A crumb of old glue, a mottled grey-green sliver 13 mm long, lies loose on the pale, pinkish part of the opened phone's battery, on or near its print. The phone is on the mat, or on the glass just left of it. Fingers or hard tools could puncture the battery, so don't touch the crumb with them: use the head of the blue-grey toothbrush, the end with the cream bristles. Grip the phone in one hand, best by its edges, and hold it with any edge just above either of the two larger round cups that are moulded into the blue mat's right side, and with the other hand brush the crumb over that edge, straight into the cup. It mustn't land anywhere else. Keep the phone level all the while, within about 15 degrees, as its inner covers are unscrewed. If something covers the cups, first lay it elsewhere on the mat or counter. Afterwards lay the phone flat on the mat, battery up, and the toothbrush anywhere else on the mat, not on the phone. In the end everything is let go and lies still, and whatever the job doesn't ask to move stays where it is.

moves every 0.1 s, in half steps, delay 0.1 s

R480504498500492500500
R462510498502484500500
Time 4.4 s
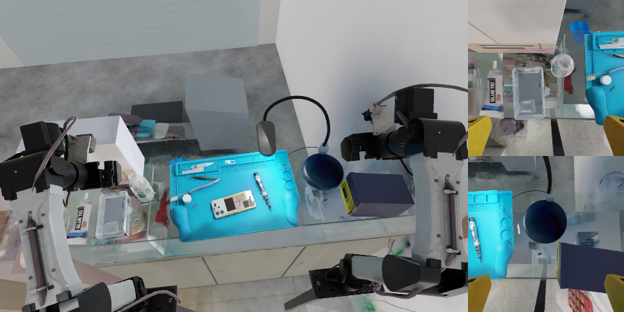C557 R583654352491587548599503512094 L408656334496589546599499511094

R438516495502476500493
R422514493506470503493
R423506489508470503500
R423506489508470503494
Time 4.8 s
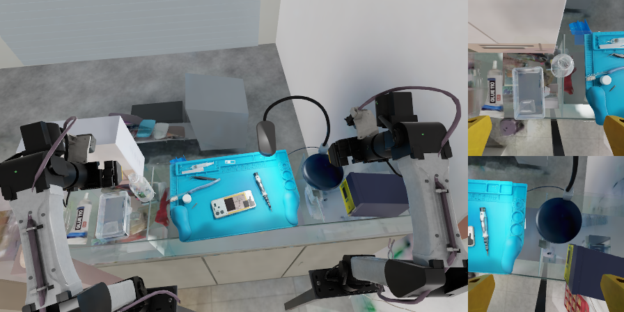C557 R572658351484588545596503528088 L408656334496589546599499511094

R419508491508468505494
R417510491508468505500
R415510489506468505494
R413510488506468505494
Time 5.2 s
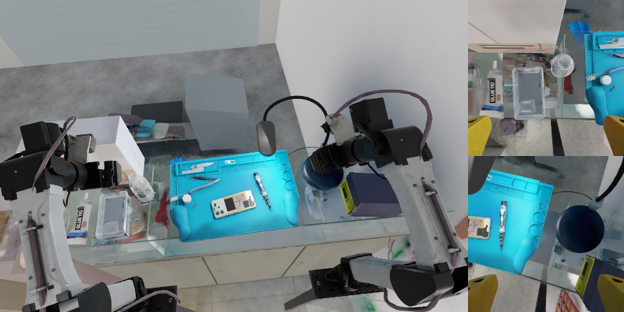C557 R558662350475587543589503545080 L408656334496589546599499511094

R415510489505468507500
R415514491505468507494
R413516490503468506494
R415518491502466504500
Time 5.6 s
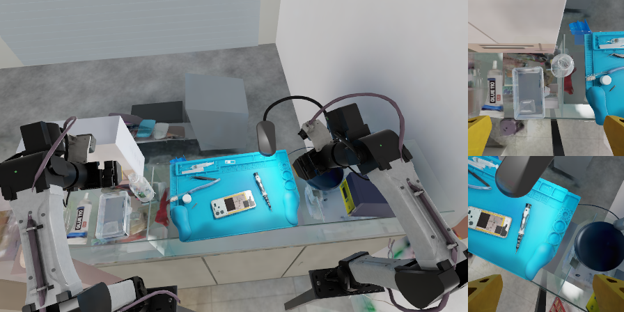C557 R545664348466585540579503561072 L408656334496589546599499511094

R413522490502466504494
R411522490502464504494
R413522488502464504500
R413522490502462502495
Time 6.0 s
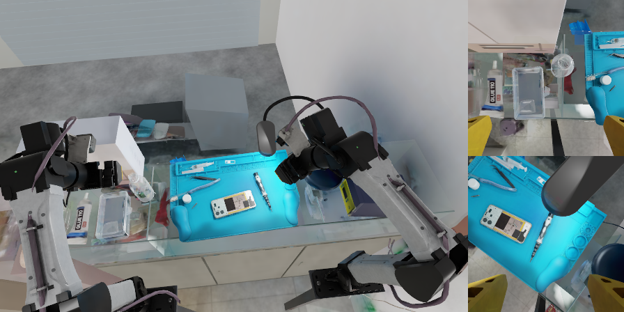C557 R531667347459584534567503574066 L408656334496589546599499511094

R411524490502460502495
R413522490502460504500
R412520494504460504494
R410518496503458506494
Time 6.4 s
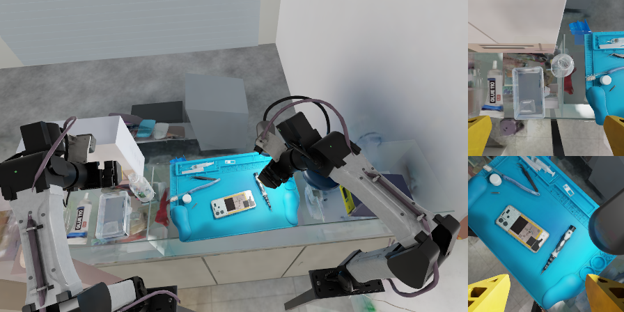C557 R518673347453585525553503585059 L408656334496589546599499511094

R416514499503460506500
R415510505505458509494
R410506510509456513494
R419502509509458513500
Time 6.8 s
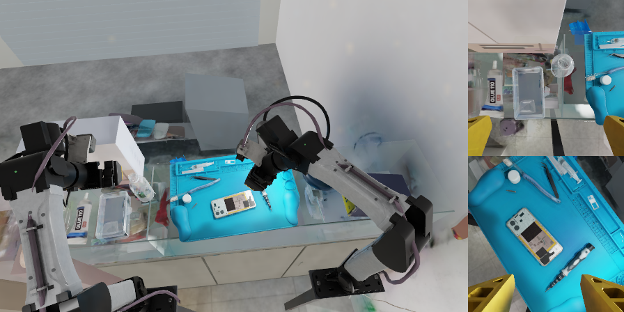C557 R506680347449585515536504593051 L408656334496589546599499511094

R420510509507456511495
R418512515507454513495
R424508516507458513500
R426518516505456513495
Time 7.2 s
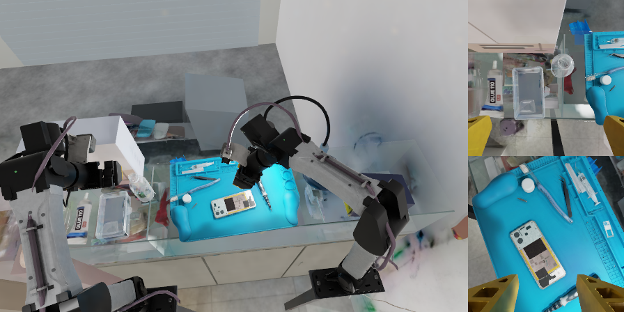C557 R497686350447584505518505598047 L408656334496589546599499511094

R423518520506452515495
R429516520506456515500
R433522523505456513494
R433526527504454515494
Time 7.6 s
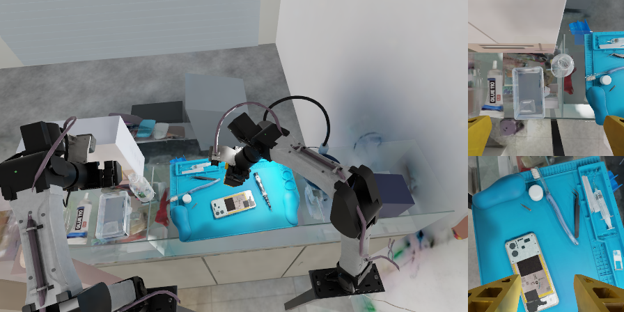C557 R488693354445583494499506600040 L408656334496589546599499511094

R439522523504458515500
R445526520503458512495
R452518517503462512495
R452510519504466515500
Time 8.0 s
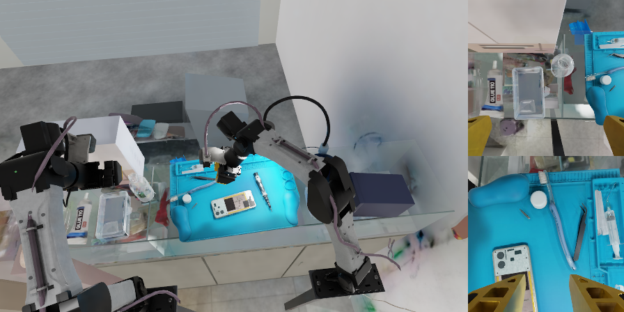C557 R480701358446582483480507598033 L408656334496589546599499511094

R460508516505470513500
R468500513505478513500
R473498511503480512500
R475498507501484510500
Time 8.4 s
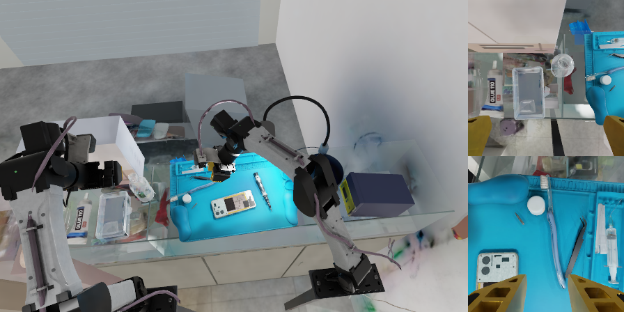C557 R476704360447582478469506595033 L408656334496589546599499511094

R475500509501484510500
R477504509501486510500
R477502508501486510500
R479502508501486508500
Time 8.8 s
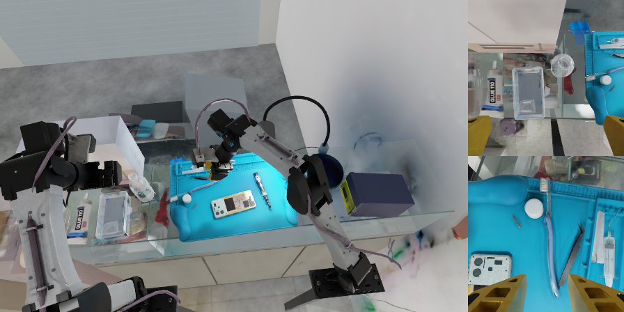C557 R473706361447581475463504593033 L408656334496589546599499511094

R481498506501488508500
R483496504501492510500
R488494501499494508500
R492492499497496508500
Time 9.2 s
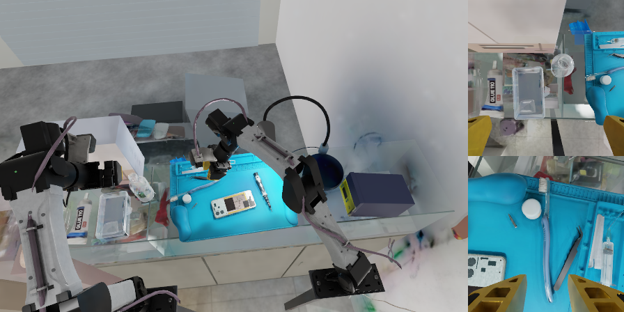C557 R472707362447581474461504592033 L408656334496589546599499511094

R490492501499496508500
R492492499499496508500
R492494499497496506500
R494494499497496506500
R492492501499496506500
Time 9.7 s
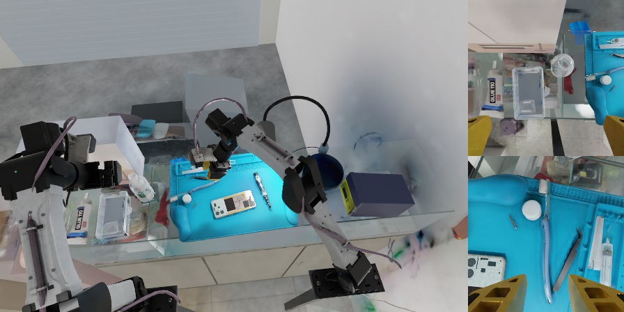C557 R472706362447581474460503592033 L408656334496589546599499511094

R492494501499498506500
R492494501499498508500
R492496499497498506500
R494496497497498506500
R494494499497498506500
R494496497497498506500
R494496499497498506500
R494496497497498506500
R494496497497498506500
R494496497497498506500
R494496497497498506500
R494496497497498506500
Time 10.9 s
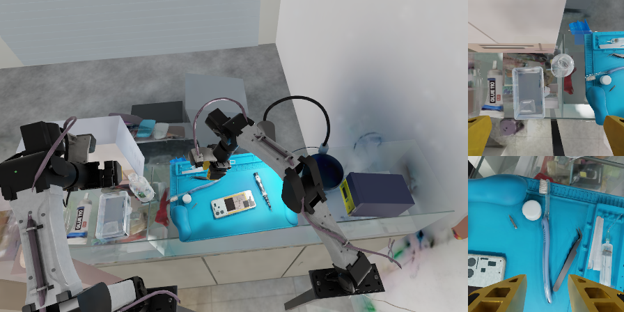C557 R472706362446580473460503591033 L408656334496589546599499511094

R494496499
R496498500
hold
hold
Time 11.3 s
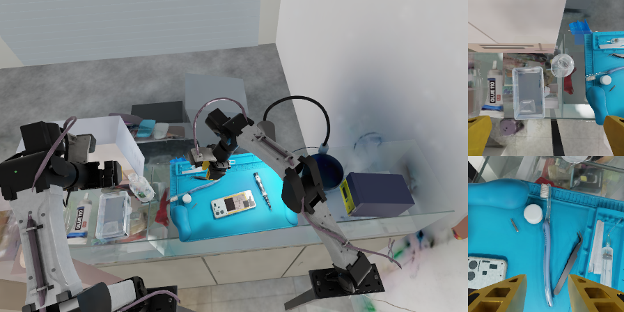C557 R472706362445579472459504591033 L408656334496589546599499511094

hold
R490518499
R482538496
R474562483
R471574475496500496500
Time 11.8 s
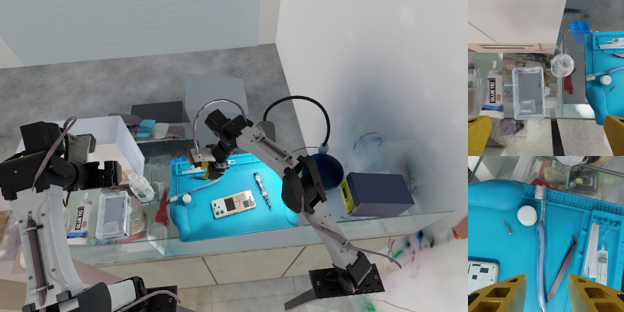C557 R469710363443578474459500591033 L408656334496589546599499511094

R467572468495502493500
R469568468493502493500
R477562475493504491500
R484556482495504491500
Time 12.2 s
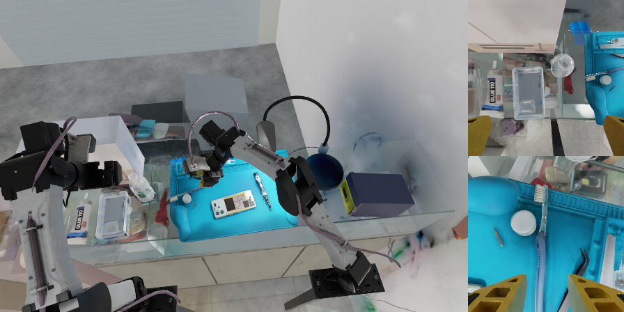C557 R464718360443578473458500591033 L408656334496589546599499511094

R489544487497506492500
R493540489497504492500
R497538490497504492500
R497538492497504494500
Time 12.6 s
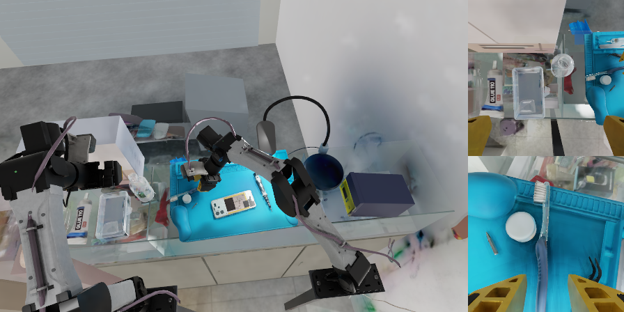C557 R462722359443578473458501591033 L408656334496589546599499511094

R499538492499504494500
R499538490497504494500
R499538490497502492500
R499532490497502492500
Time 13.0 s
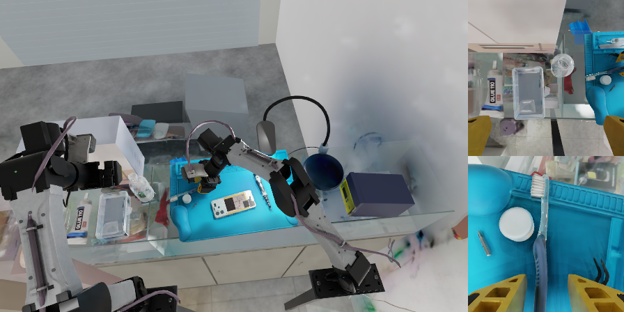C557 R462725358443578473459502591033 L408656334496589546599499511094

R497526492499502494500
R497526492499502494500
R499526492499502494500
R499526492499502494500
R499528492497502492500
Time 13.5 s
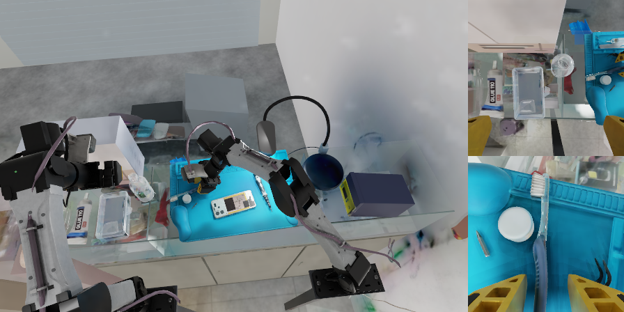C557 R462725359443577473459501591033 L408656334496589546599499511094

R501526490497502492500
R499526492499502492500
R499526492499502492500
R499526492499502492500
R499526492499502492500
R499526492499502492500
R501526492499502494500
R501524494499502494500
R503524494499502494500
R504524496499502494500
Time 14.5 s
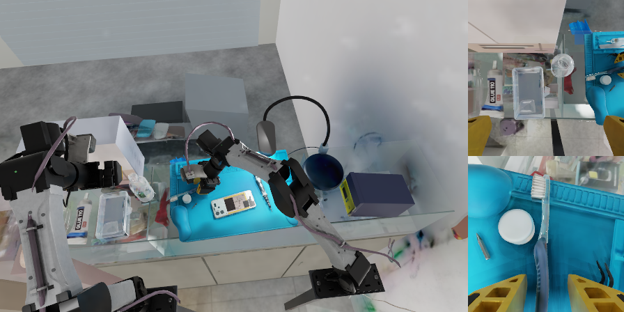C557 R461726358443578473459501591033 L408656334496589546599499511094

R504524496499502494500
R504524496499502494500
R504512496497502494468
R504502496496502496468
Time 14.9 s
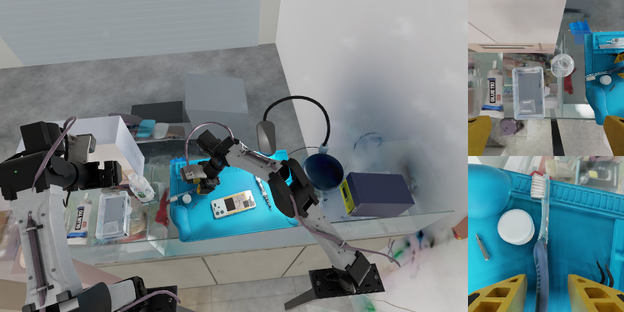C557 R461727358444578473459502591011 L408656334496589546599499511094

R502494498498500498489
R502492500500500498491
R500472502500500498491 L510508501502506498500
R500454502500500500491 L522516502502512498500
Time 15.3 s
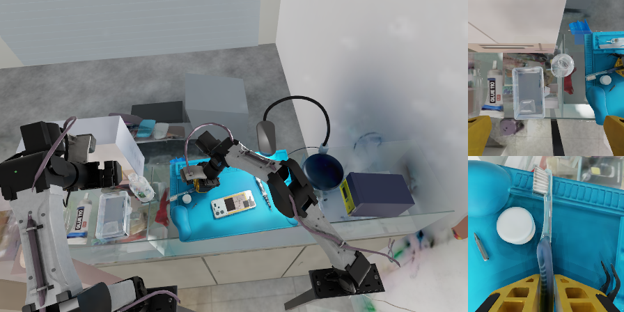C557 R462727357445579473460504591010 L408657334496589545599499511094

R514430498502508500491 L540526502506522497500
R529412495504514502491 L556528502513530495500
R531412495504514502491 L548516499511526495500
R545408495506522503491 L548514499511528495500
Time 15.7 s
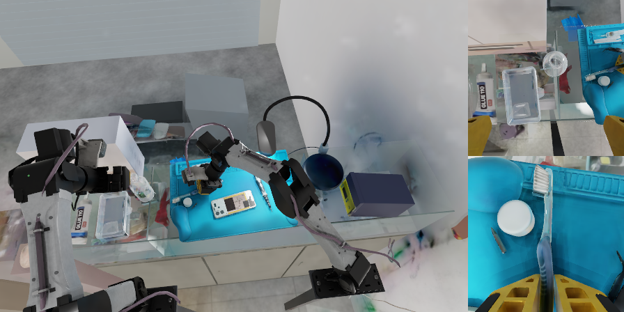C557 R466725354449581472464510593010 L413663334502589546600497501094

R559410492506528503491 L552518504511530493500
R572414486504534500491 L556524502511532493500
R576416486504536500491 L560524501513534493500
R581420491504540500491 L560526501513534493500
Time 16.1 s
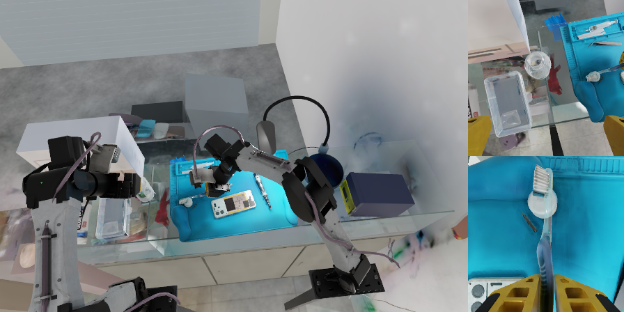C557 R475719349449583478475510596010 L420668334510587549599495488094

R581426495504540498491 L560524501511534493500
R583428497504540498491 L560524501511534491500
R583430495504540498491 L560526501513534491500
R581434495504540498491 L561524499511534491500
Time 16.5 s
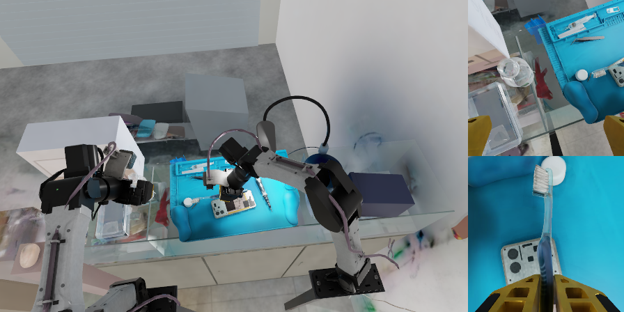C557 R488715344451586486494512599010 L427674335520584550596493473094

R581434495506540501491 L561524499511534491500
R583436493506542501491 L562524501513536491500
R583438493506540501491 L561524499511534493500
R583440493506540499491 L561524497511534491500
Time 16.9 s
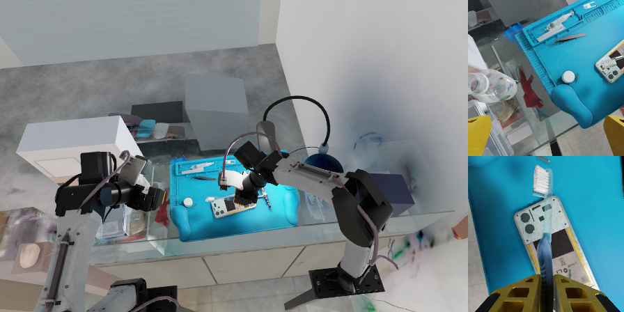C557 R500710340453588495512512598010 L435680335531582549590491458094

R586444489504542498491 L561524499513534491500
R586450485502540496491 L559524496511534491500
R588452484502540496491 L561524497511536491500
R590454484502540496491 L561524497511536491500
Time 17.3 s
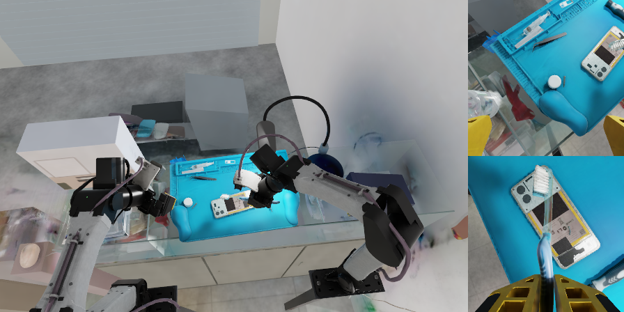C557 R512705337457590502530512595010 L443686336540579547583491444094

R588456484504540496491 L559526496509534491500
R588456484504540496491 L561530497509534491500
R591458482504540496491 L561534497507536491500
R588460484504540496491 L559534494507534491500
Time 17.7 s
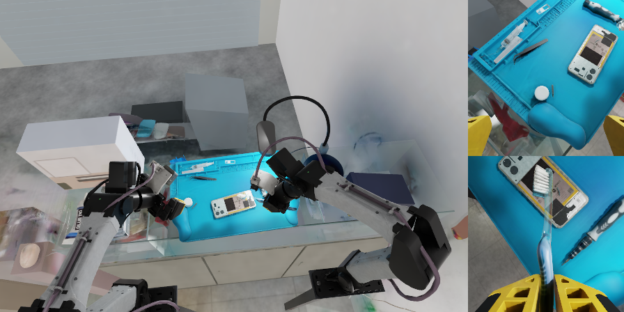C557 R526701332462592509547511587010 L451691336549575544573492432094

R586462483504540496491 L559532494507536491500
R589464482505540494491 L561532495507536491500
R587466479505538494491 L559532494507534491500
R587466479507540495491 L559532492507534491500
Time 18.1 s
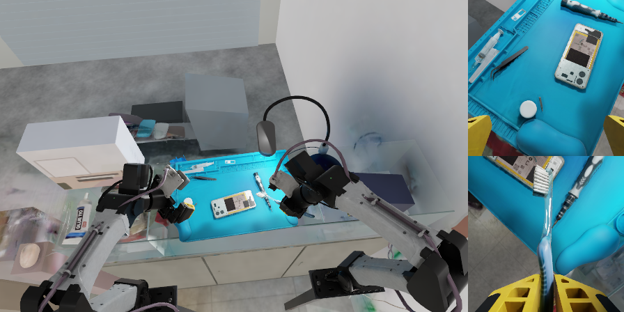C557 R538697328469594514563509577010 L458698337558572538561493421094

R589468478505540494491 L559532490507536491500
R587470479505538494491 L557530490505534491500
R583472481505536494491 L553528490505532492500
R574474482507532495491 L547524491505530492500
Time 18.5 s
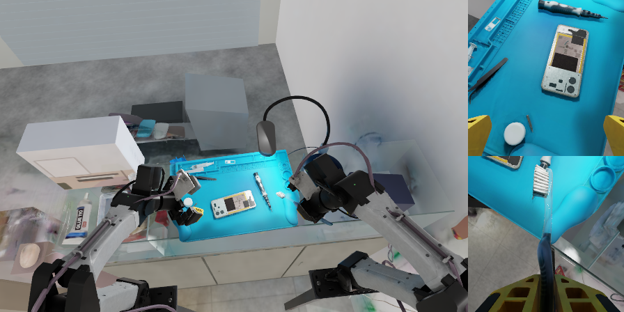C557 R551693324476596517577508564010 L466704337564570531548494413094

R564476483507528495491 L541520490505526492500
R554478486508524497491 L535516492505524492500
R541482490508518499491 L529510491505518492500
R535482492508514499491 L527506491505516492500
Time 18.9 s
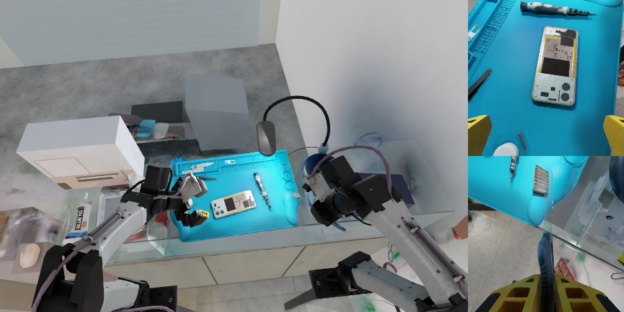C557 R559691322482596520584505554010 L470707337568568526540496408094

R533484490506512499491 L525506491503516492500
R531482491506512499491 L523506491501514494500
R529482493508510499491 L521506490501514494500
R527480493508510499491 L523502492503514494500
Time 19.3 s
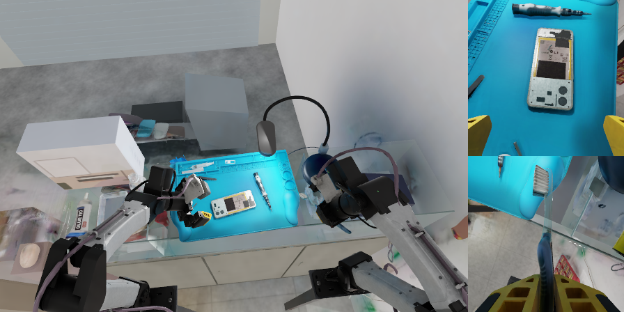C557 R562691320484597519587505549010 L472709337570568524536496407094

R527478493510508499491 L523504494503514492500
R525478495510508501491 L523502494503512492500
R518478498510506501491 L517500494503510494500
R512480497510502501491 L513498491503508494500
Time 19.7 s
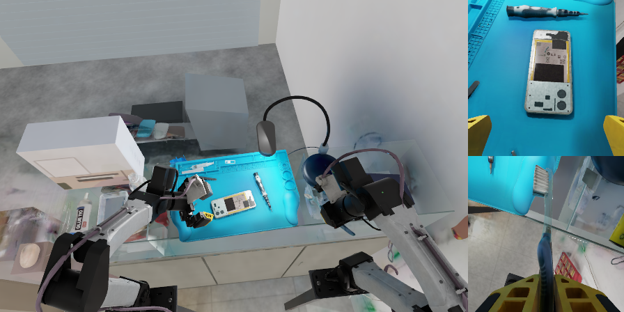C557 R565691319486597519589504545010 L474710337571567522533496406094

R510480499510500501491 L511498493501508494500
R510480499512500501491 L511498493500508496500
R508480499512500501491 L511496493500508496500
R508480499512500501491 L511494493501506494500
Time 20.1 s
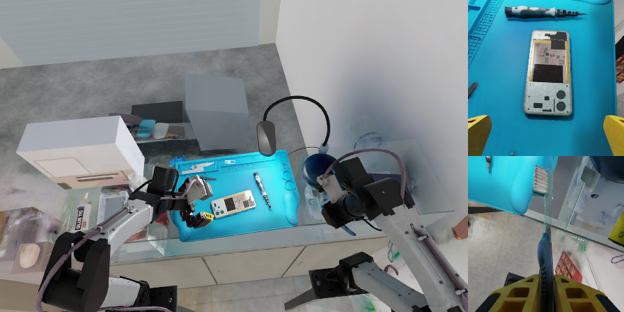C557 R565691319486597519589504545010 L474710337571567522532497405094

R508482499510500501491 L511494493501506494500
R508482499510500501491 L511494493501506494500
R508482499510500501491 L511494493500506496500
R508482499510500501491 L511494493500506496500
R508482499510500501491 L511494493501506494500
R506484501508500501491 L511494495501506494500
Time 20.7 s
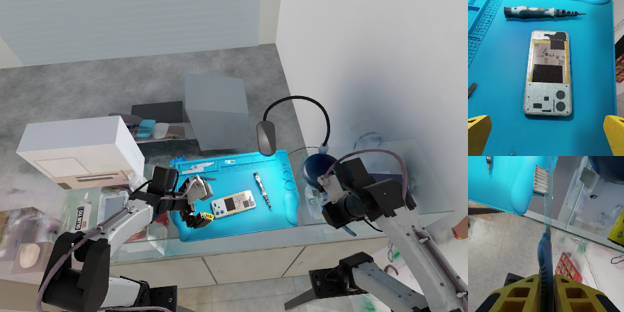C557 R566690319486597521589504545010 L474710337571567522532497405094

R504488502506500501491 L511494495500506496500
R502490502 L511496495500506496500
R502492502 L509494495500506496500
R502492502 L509494495500506496500
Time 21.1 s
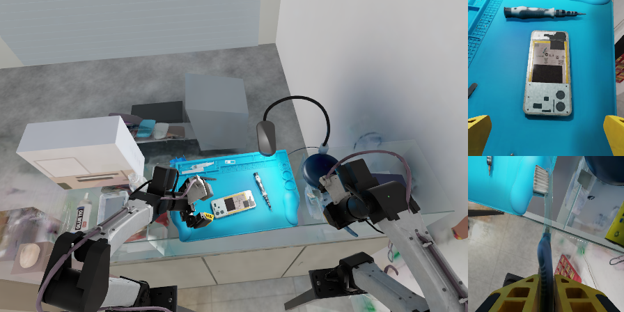C557 R566689319485596522589503545010 L474710337571566522531497405094

R502492502 L509494495500506496500
R502492502 L511494495501506494500
R502492502 L511494495500506496500
R500494502 L509496495500504496500
R500494502 L508496497
R500494502 L506496497
R500494502 L506496497
R500496502 L506496497
L506496497
L506496497
L506496497
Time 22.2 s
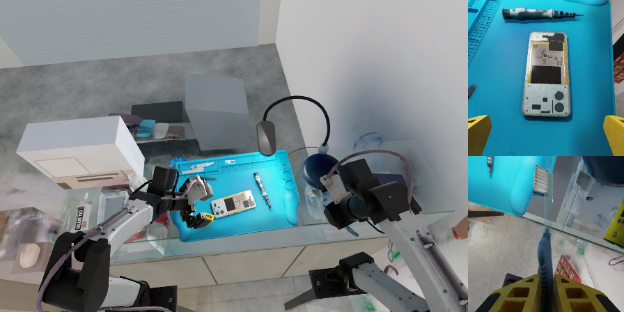C557 R566689319485596523589503545010 L474710336572566521531497405094

L506498497
L504498498
hold
hold
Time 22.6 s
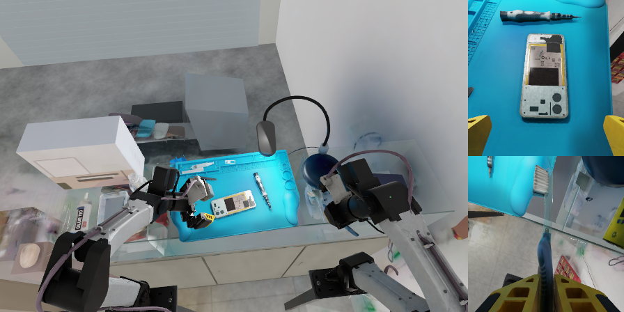C557 R566689319485596523589503545010 L475710336573565520530496405094

hold
L508512505
L513526509
L521548508496502500500
L521560506494502501500
L516552504492500501500
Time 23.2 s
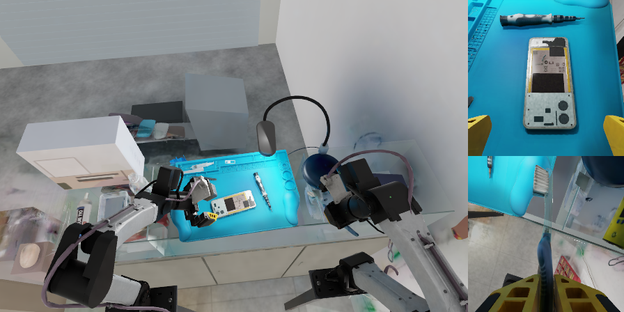C557 R566689319485596523589503545010 L479716339574564520526499404094

L510544501492498501500
L506538503494496501500
L504536500494496501500
L500530498494494503500
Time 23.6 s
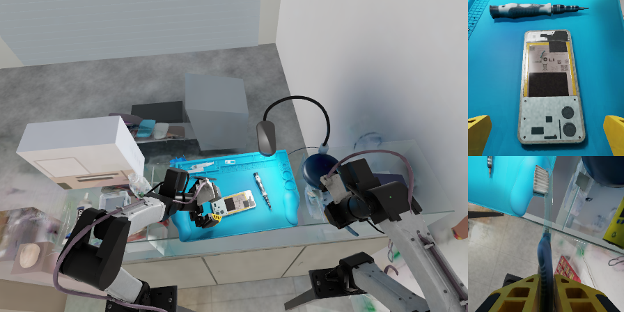C557 R566689319485596523589503545010 L481720340575564519525499403094

L500526498494494503500
L500524500496494502500
L498528500496494504500
L496530498494494503500
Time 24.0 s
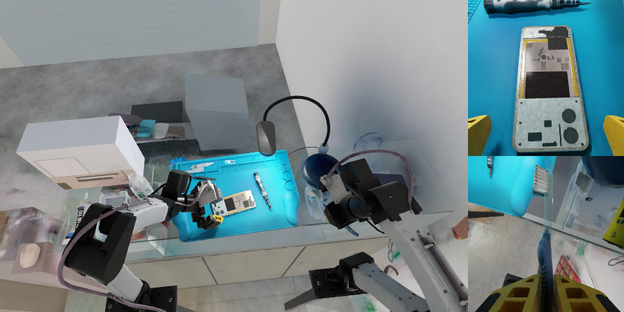C557 R566689319485596523589503545010 L482723340575563519525498403094

L496528500494494503500
L496524502496494504500
L496518500496494504500
L496514500496494504500
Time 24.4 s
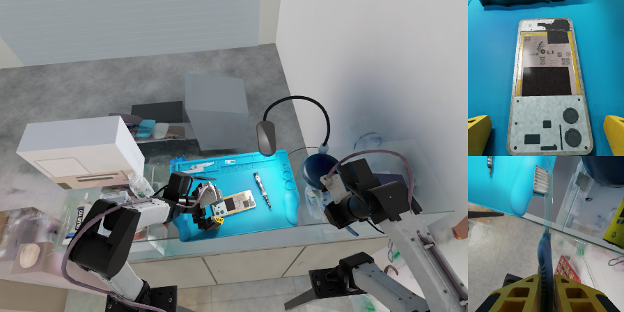C557 R566689319485596523589503545010 L482725339575564518525498403094

L494512499496494504500
L494512501496494504500
L494512501496494504500
L494510501496494504500
L494510501498494504500
L494508501498494504500
L494510501498494504500
L494508501496494504500
L494508501496494504500
L494508501496494504500
L494508501496494504500
L494508501496494504500
L494508501498496504500
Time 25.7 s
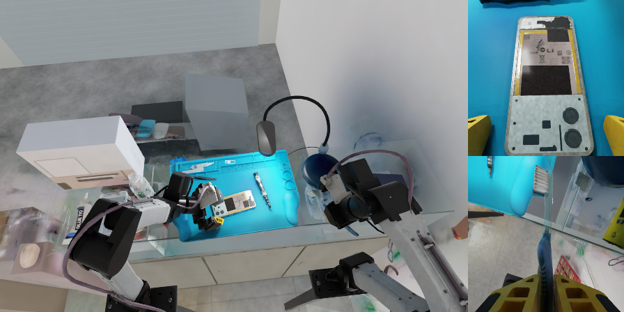C557 R566689319485596523589503545010 L482726340574564519526497404094

L496506500
L496506498
L498506498
L498504498
